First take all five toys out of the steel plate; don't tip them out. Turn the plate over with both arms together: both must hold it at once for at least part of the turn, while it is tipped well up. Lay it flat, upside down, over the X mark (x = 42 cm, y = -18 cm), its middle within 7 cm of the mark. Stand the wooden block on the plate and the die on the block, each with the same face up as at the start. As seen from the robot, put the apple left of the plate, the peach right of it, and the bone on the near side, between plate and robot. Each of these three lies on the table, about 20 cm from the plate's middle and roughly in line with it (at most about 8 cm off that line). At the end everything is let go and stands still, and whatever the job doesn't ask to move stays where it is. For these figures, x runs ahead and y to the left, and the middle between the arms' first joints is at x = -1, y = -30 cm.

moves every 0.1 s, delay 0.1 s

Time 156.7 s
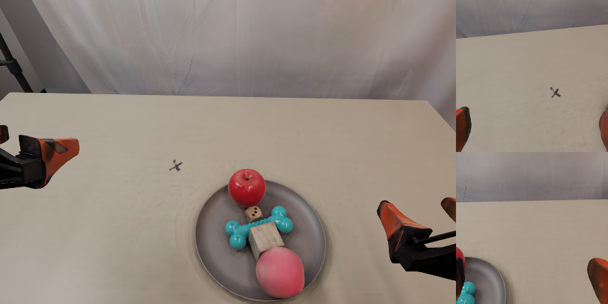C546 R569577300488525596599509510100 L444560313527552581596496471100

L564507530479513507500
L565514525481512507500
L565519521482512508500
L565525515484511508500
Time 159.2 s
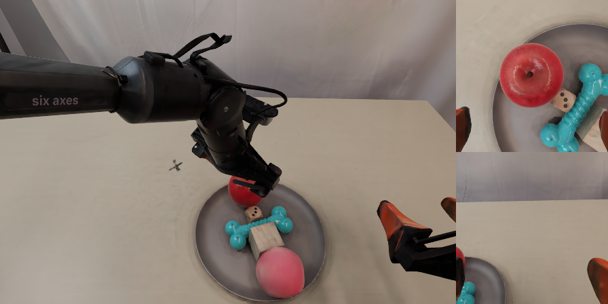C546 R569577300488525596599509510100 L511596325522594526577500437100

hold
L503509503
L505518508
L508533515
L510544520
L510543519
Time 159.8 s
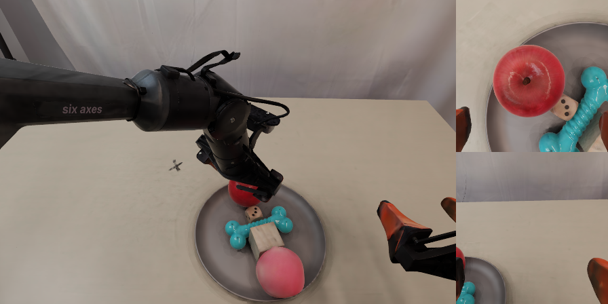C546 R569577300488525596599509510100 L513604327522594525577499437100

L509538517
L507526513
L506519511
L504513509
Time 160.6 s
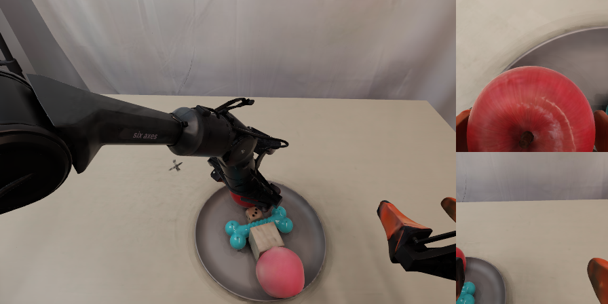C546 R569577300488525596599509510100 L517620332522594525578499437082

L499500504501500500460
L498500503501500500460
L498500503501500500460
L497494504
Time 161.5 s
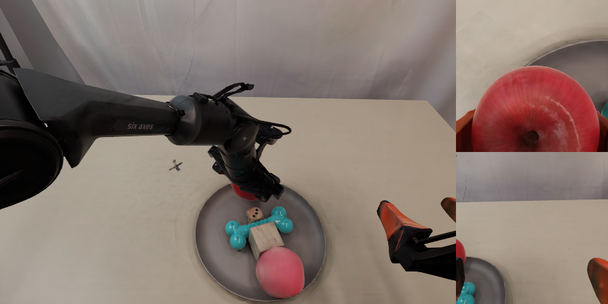C546 R569577300488525596599509510100 L517613334522594526578499437077

L496482504
L496490503
L496495502
L497495502
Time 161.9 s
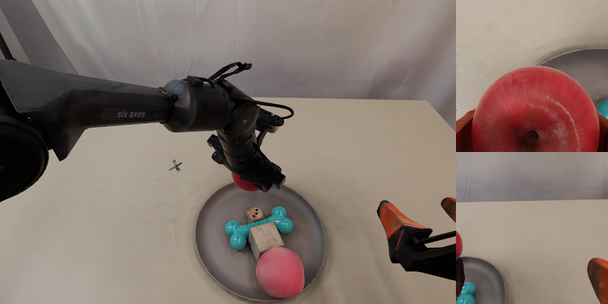C546 R569577300488525596599509510100 L516609335522594526578499437077

L497495502
L497495502
L497495502
L497495502
L497495502
L498496502
L498499501
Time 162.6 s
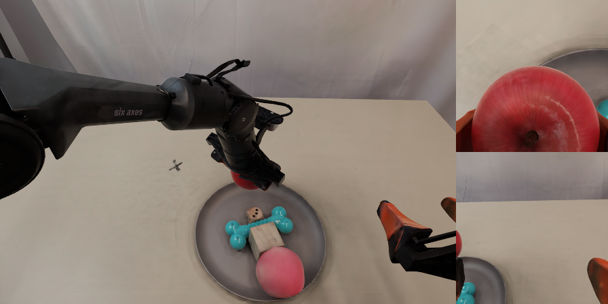C546 R569577300488525596599509510100 L516608335522594526578499437077

hold
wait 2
L489500503
L477500506
L459501511
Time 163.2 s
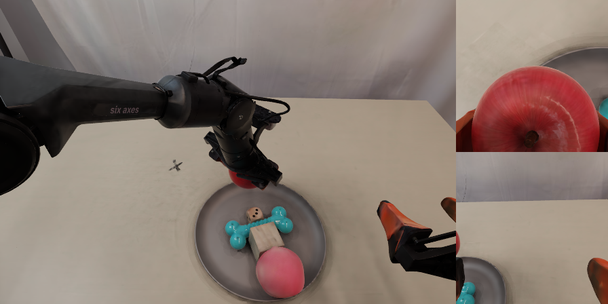C546 R569577300488525596599509510100 L514607336522594526578499437077

L448501515
L438501518
L434501520502500500490
L431501520
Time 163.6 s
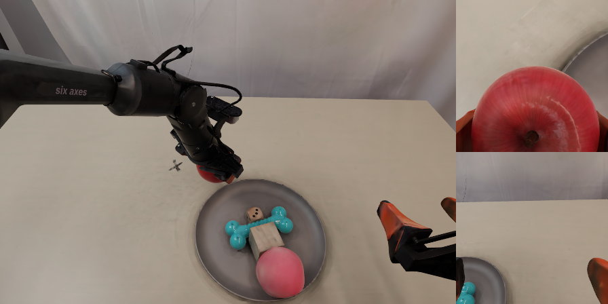C546 R569577300488525596599509510100 L495607340521594525578499437077

L431501520
L430501520
L430501520501500500490
R494502499496497502500 L430501519
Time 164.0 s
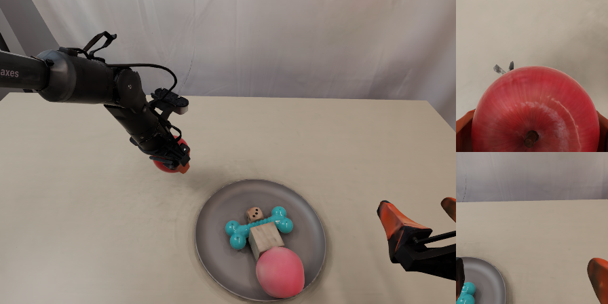C546 R569577300488525596599509510100 L471607347521594525578499438077

R488504499492494504500 L430501518
R480506497484491506500 L430501516
R475505495480489507500 L430502514
R470507492475488506500 L431506516499501500490
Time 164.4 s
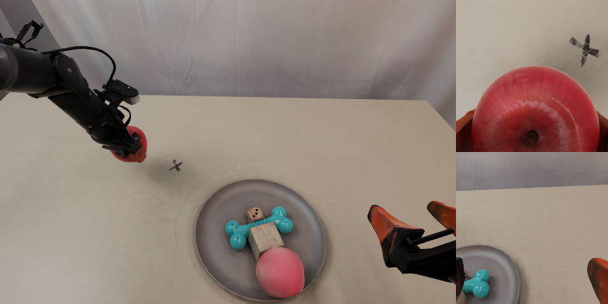C546 R564579299480535592598515516100 L446607353522594527579499439077

R468509491472488506500 L432512516
R465511488469489503500 L447523512
R464511487468490501500 L462530508
R465513485469492496500 L482531504
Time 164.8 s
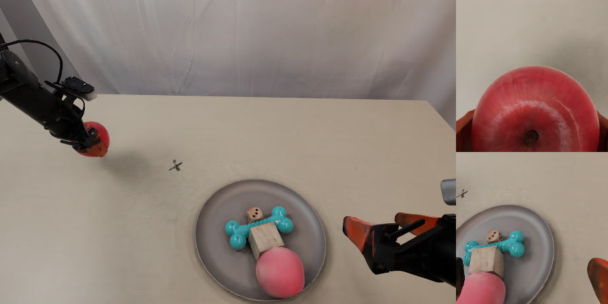C546 R553583295465560572594526523100 L424610358522594527579499439077

R477509490480497494500 L494521503
R478510491481499490500 L499518504
R472514489481500484500 L500517502
R463518484479499479500 L501518501
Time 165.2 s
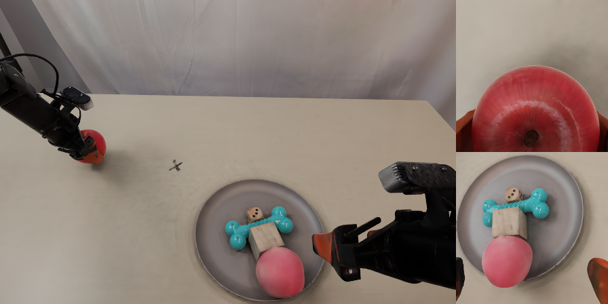C546 R543588290466581549594526522100 L421616359522594526579498438077

R464520484486501478500 L501514499499499500514
R468522485493501479500 L501510499499499500508
R478521490498501485500 L500507498499499500522
R487518496500501490500 L500506498499499500515
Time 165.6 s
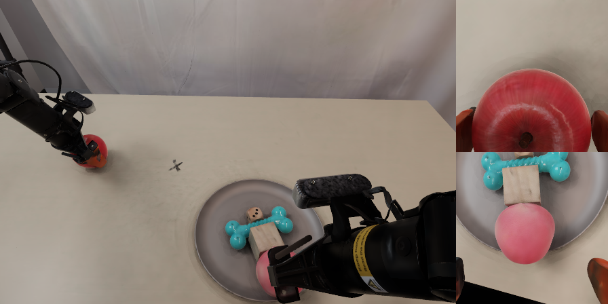C546 R531595284486593533598507521100 L421619359522594527579499438089

R495510500501501494500 L499498496499499500508
R497503502501500497500 L498490494
R497499502 L496475491
R498499502 L494464488
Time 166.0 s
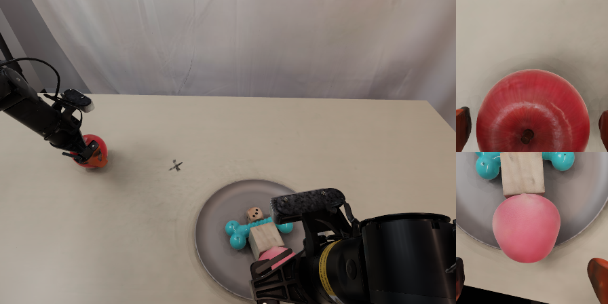C546 R529599283493594532598500520100 L421616359522593528579500439100

R499499502 L493461486
R499499502 L493462488
R499499503 L494470490
R499499503 L496478492
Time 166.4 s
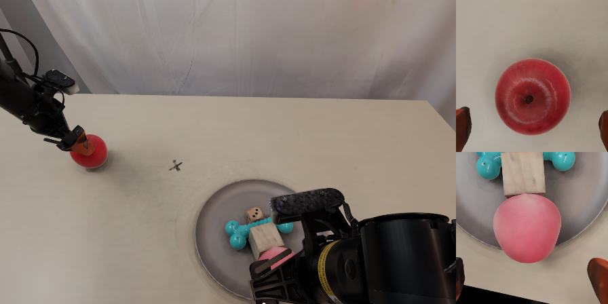C546 R529600283493594532598500520100 L419603356522593528579500439100

R499499502 L498489495
R499499502 L499496497
R499499502 L499500498
R499499502 L499501499
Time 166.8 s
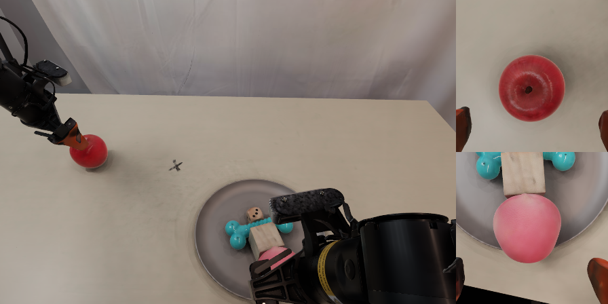C546 R529600283493594532598500520100 L418599355522594528579499439100

R499499502
R499499503
R499499503
R499499502 L499501499
R499499502
R499499502
R499499502
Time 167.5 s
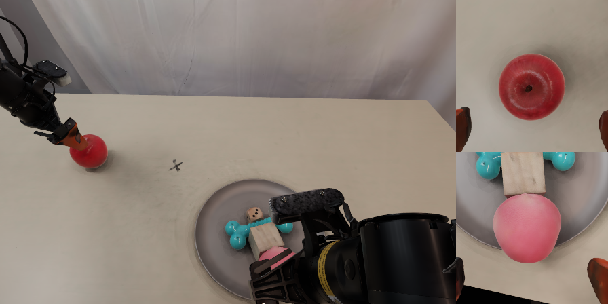C546 R529600283494594532598500520100 L418599355522594527579499439100

R499499502
R499499502
R498508506
R498517510
R497533515
R499545518
R499545517
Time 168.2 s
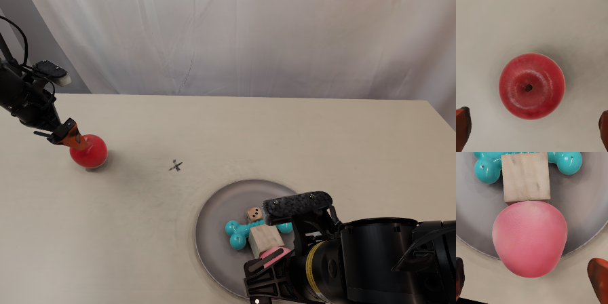C546 R528606286494594533598499521100 L418599355522594527579499439100

R499539514
R499528510
R500521508
R502516506
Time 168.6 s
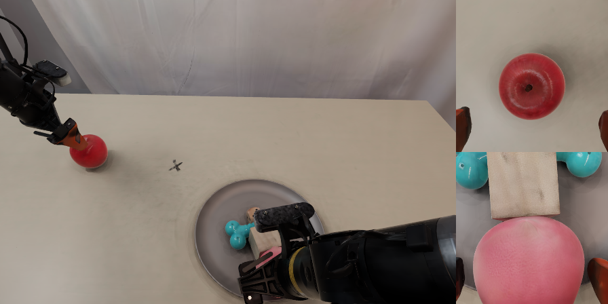C546 R527618290493594533598500521100 L418599355522594527579499439100

R503514505
R504510502500501499460
R504506501500501499460
R505504500500501499460
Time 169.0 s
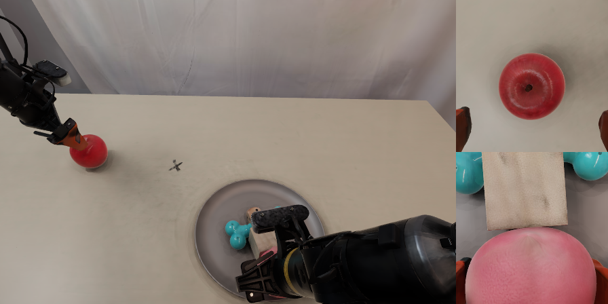C546 R526621292493594533598500521082 L418599355522594527579499439100

R505503499500500499460
R505503499500500499460
R505503499499500499460
R505496497
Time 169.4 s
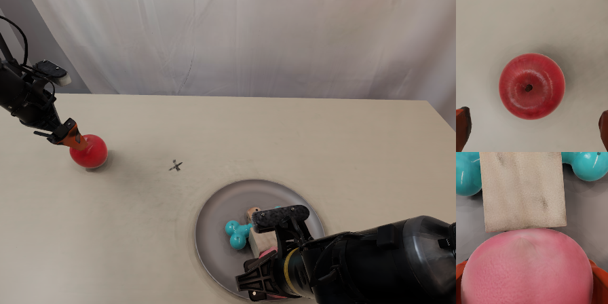C546 R526621292493594534598500520077 L418599355522594527579499439100

R505489496
R505478495
R505468494
R504469495
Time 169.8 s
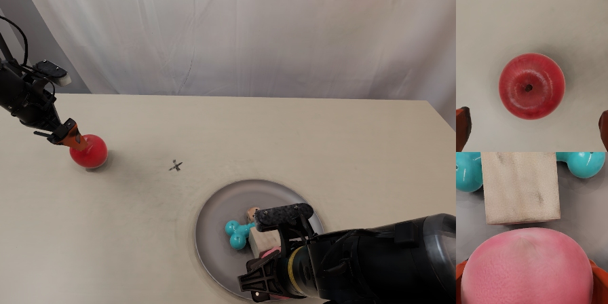C546 R527618291493594533598501520077 L418599355522594527579499439100

R503474495
R503484497
R502491498
R501495499
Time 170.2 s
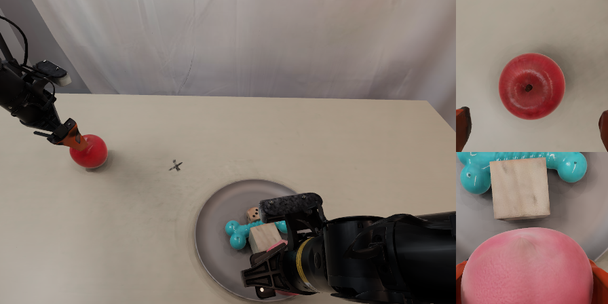C546 R528611290493594533598500520077 L418599355522594527579499439100

R500496500
R499496500
R499496500
R500496500
R500496500
R500496500
R500496500
R500496500
R500496500
R500497500
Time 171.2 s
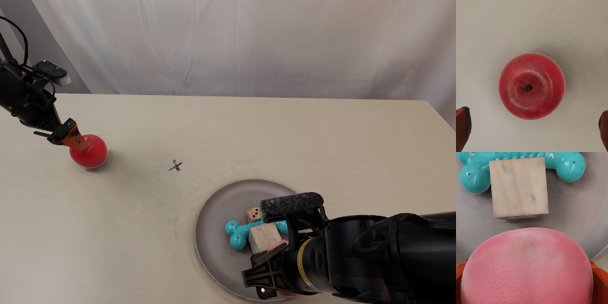C546 R528610289494594533598500520077 L418599355522594527579499439100

hold
hold
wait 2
R499492508501499500490
R498485515501498500490
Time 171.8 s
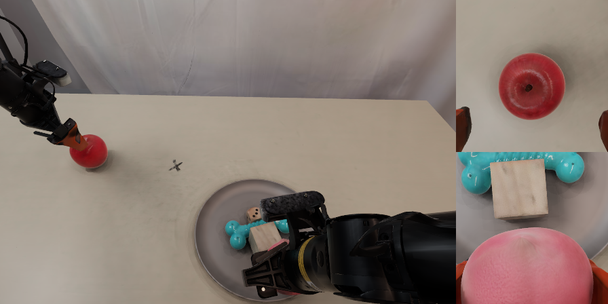C546 R528610290493594533598500520077 L418599355522594527579499439100

R496478532502496500490
R496475545502494500490
R496479559502493500490
R496487567501492500490
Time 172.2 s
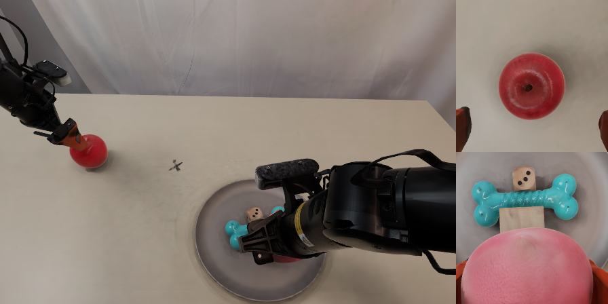C546 R526602301490593535597501524077 L418599355522594527579499439100

R495496571501491499490
R493500573502491500490
R491501575503491501490
R491501576503491501490
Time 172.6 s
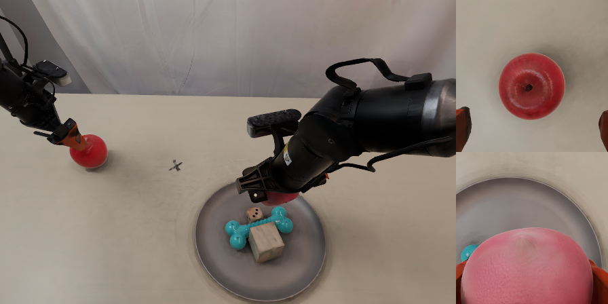C546 R524599324488593535595500532077 L418599355522594527579499439100

R492505576503491501490
R493510575503491501490
R495527566501493501490
R496541557501495500490
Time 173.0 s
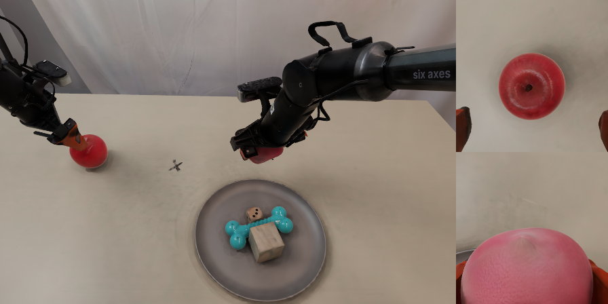C546 R521600349483592536591500542077 L418599355522594527579499439100

R498549536
R499549520
R500538511
R501530507
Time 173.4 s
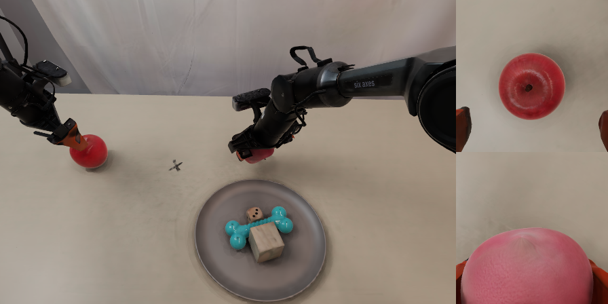C546 R520615360482592535589500545077 L418599355522594527579499439100

R502524503
R503521502
R503515501500501501514
R503511500500500500508
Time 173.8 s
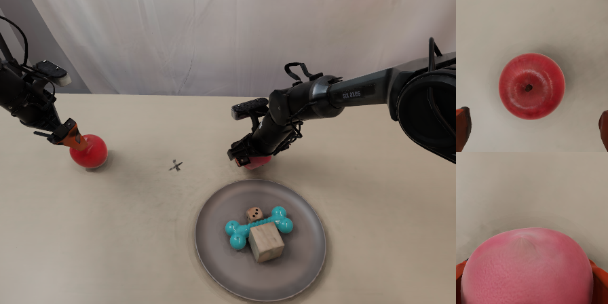C546 R519620361482592536589500546077 L418599355522594527579499439100

R503508500500501500505
R504508500
R504508500
R504508500
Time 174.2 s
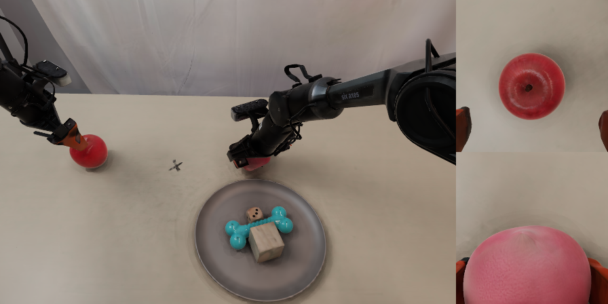C546 R519621361481591536589500546084 L418599355522594527579499439100

R504508500
R504508500499501500516
R503506500499501500516
R505494496500501500508
R507482492
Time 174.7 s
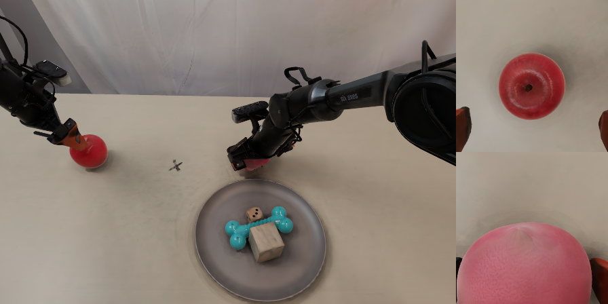C546 R520622361482592535589500546099 L418599355522594527579499439100

R509466480
R511452471
R510456453498501499494
R508466438496501498494
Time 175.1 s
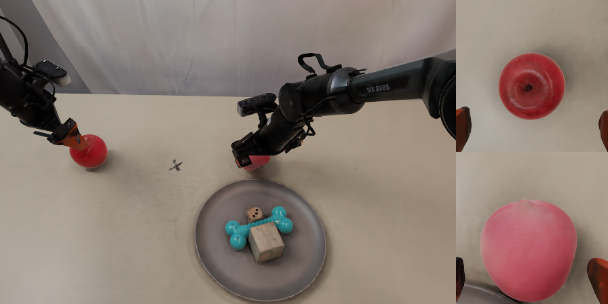C546 R522612354481591536590501545098 L418599355522594527579499439100

R505481427494502497489
R503490422493503496491
R503495422494503496488
R503497423494503497492
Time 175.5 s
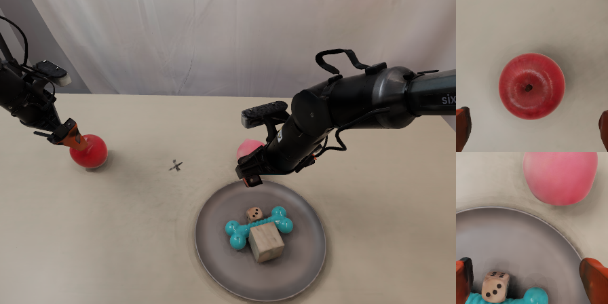C546 R523604331484594531590501543084 L418599355522594527579499439100

R503498430495503497491
R503498438496503497494
R504498453497503497495
R504499465498503498500
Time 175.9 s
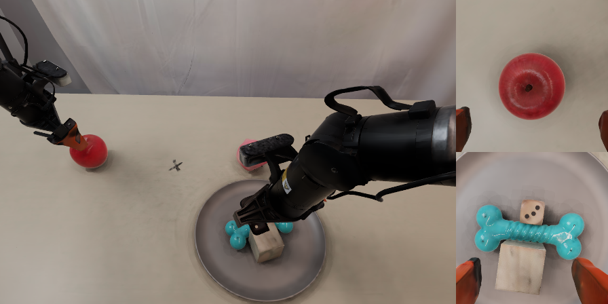C546 R523604308487596526591501541073 L418599355522594527579499439100

R504499480
R504499490
R504499497
R504499499
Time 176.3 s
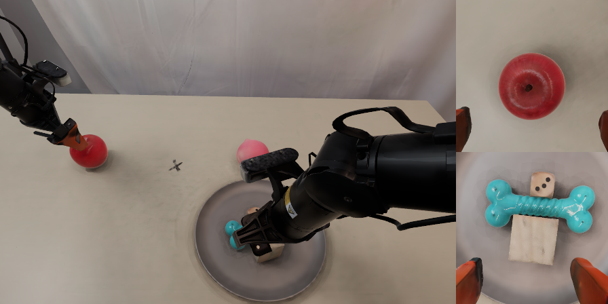C546 R523603301488596525592501539071 L418599355522594527579499439100

R504499499
R504499499
R504500499
R504500498
R503500499
R503499499
R503499499
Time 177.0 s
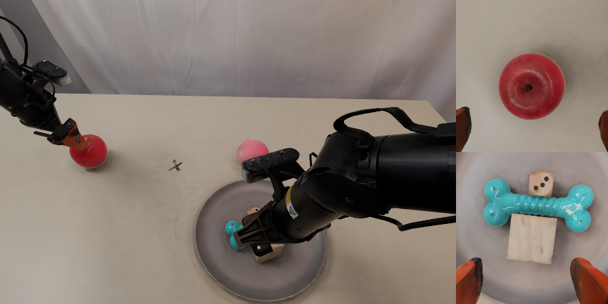C546 R523603301489596525592501538071 L418599355522594527579499439100

R503499499
R502500499
R502500499
R502500499
R502500499
R502500499
R502500499
R502500499
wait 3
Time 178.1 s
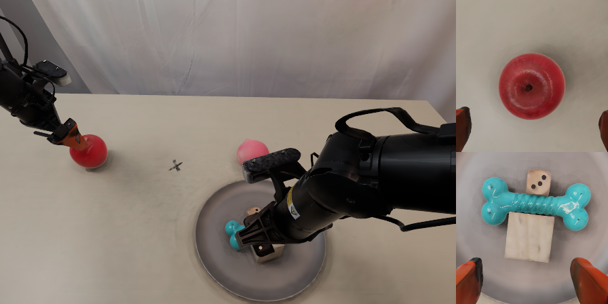C546 R524603301489596525592500538071 L418599355522594527579499439100

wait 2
R499508502
R499517504
R497529508
R494539511
R494538512
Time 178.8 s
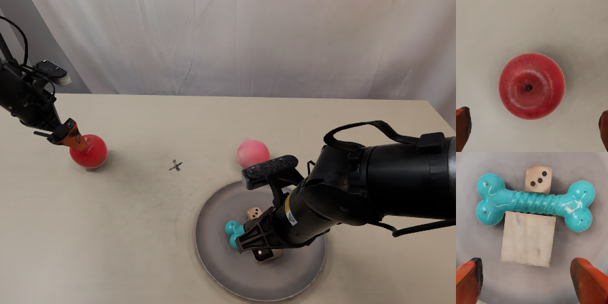C546 R524609302490596525592499539071 L418599355522594527579499439100

R495533512
R496524510
R496519508
R497515506
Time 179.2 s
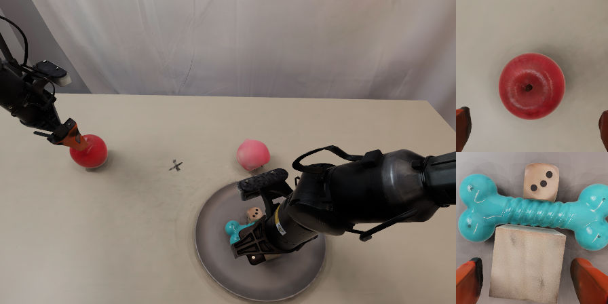C546 R523618304490596525592499539071 L418599355522594527579499439100

R498514505
R499510504499500500460
R499507503499500500460
R499505503500500500460
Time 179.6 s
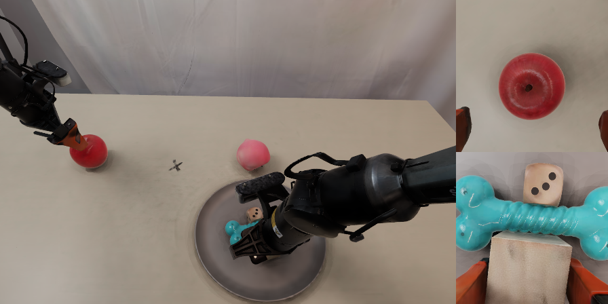C546 R523621305490596525592499539052 L418599355522594527579499439100

R499504502500501501460
R499504502500501501460
R499504502500500501460
R499498501
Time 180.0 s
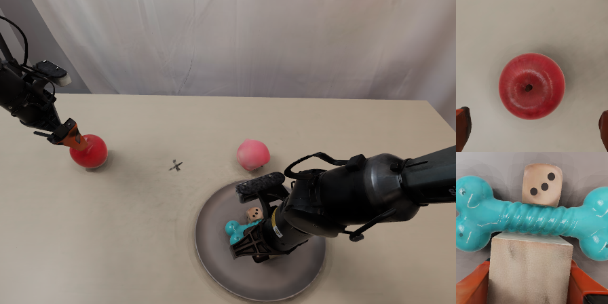C546 R523621305490596526592499539049 L418599355522594527579499439100

R499491499
R500479497
R500469495
R499470495
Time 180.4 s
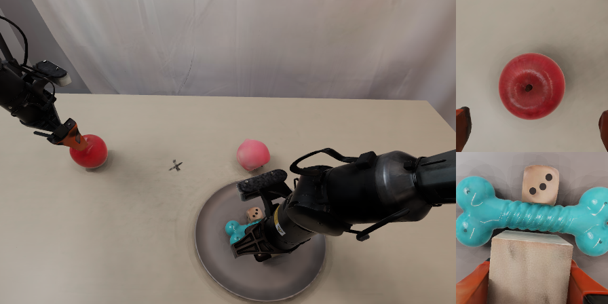C546 R523618304490596526592499539049 L418599355522594527579499439100

R496474497
R495483500
R494490501
R494494502
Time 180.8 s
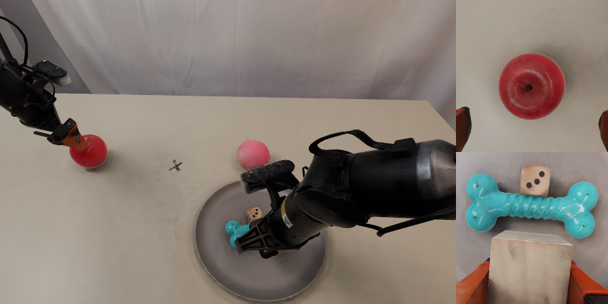C546 R525611303491596525592499539049 L418599355522594527579499439100

R494495503
R493495503
R493495503
R493495503
R494495503
R493495503
R495496502
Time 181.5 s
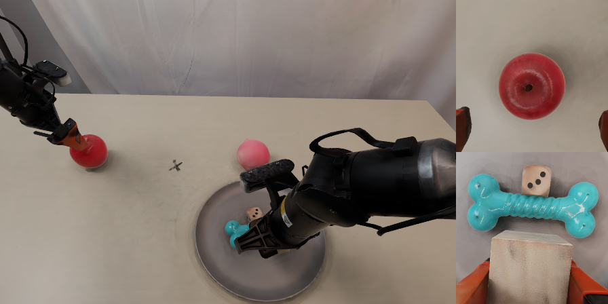C546 R524611303491596525592499539049 L418599355522594527579499439100

R496497502
R496497502
R496498502
R496498502
R496498502
R496497502
R496498502
R496498502
R497498502
R497498502
R497499501
R497498501
R497498501
R498499501
R498499501
R497498501
R497499501
R497499501
R501491509500501501490
R504484517500502501490
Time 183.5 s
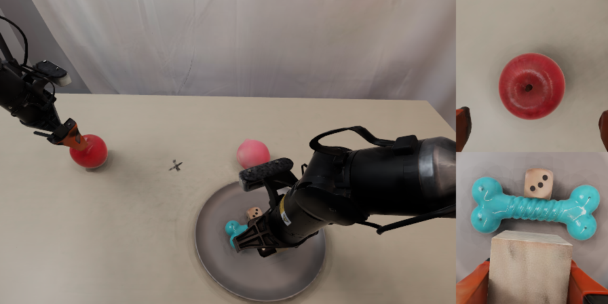C546 R524610303490596525592499539049 L418599355522594527579499439100

R511476534500503500490
R516472547500504500490
R522477559500505500490
R526485566500505500490
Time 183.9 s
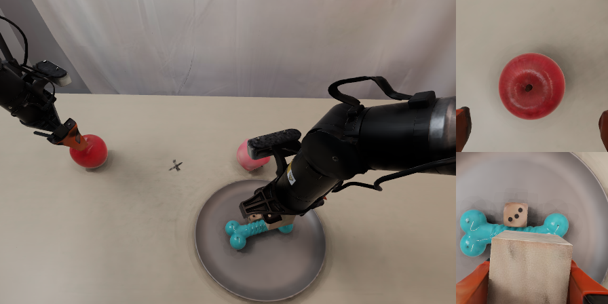C546 R527602315490596526594500535049 L418599355522594527579499439100

R528495569499505499490
R529499570499505499490
R529501571499505500490
R529501571499505500490
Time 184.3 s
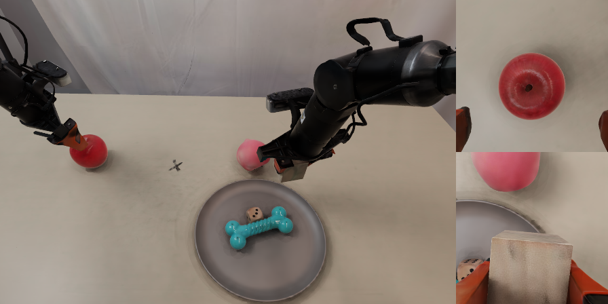C546 R536599338492596527596499529049 L418599355522594527579499439100

R528505571499505500490
R528508570500505500490
R526523564500505500490
R524536557499504500490
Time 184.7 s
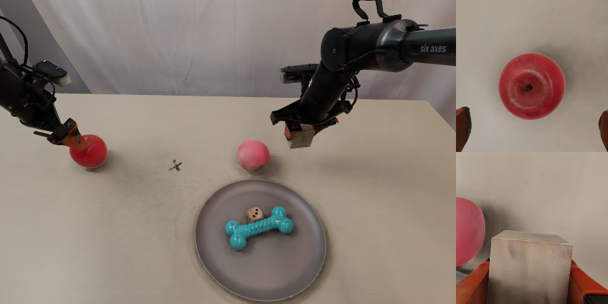C546 R545601362494596528597499523049 L418599355522594527579499439100

R516546537
R509550520
R503540510
R501531507
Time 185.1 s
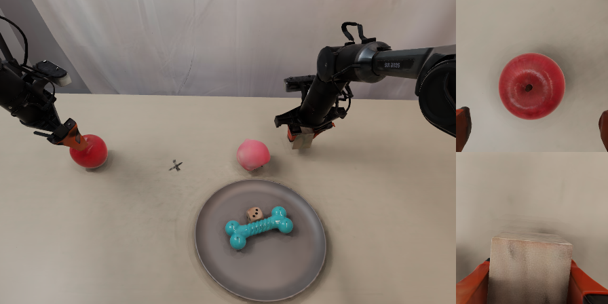C546 R550615373496597525598499521049 L418599355522594527579499439100

R501523504
R501519503
R501513502501501501514
R501509501501500501508
